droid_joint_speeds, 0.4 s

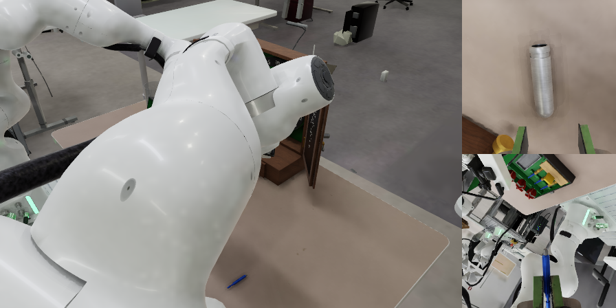R joints 46 -44 -25 -149 41 120 52, 307 -135 306, -12 81 -57, -72 -47 -51, 5. L joints -52 18 13 -105 -4 124 105, 484 7 79, 0 0 -100, -65 76 0, 47. Camera -81 -697 720, 54 61 -58, 75 -66 0

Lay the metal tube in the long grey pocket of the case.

[0.00, 0.00, 0.00, 0.00, 0.00, 0.00, 0.00, 1.00, 0.00, 0.17, -0.04, 0.00, -0.04, 0.17, -0.01, 0.44]
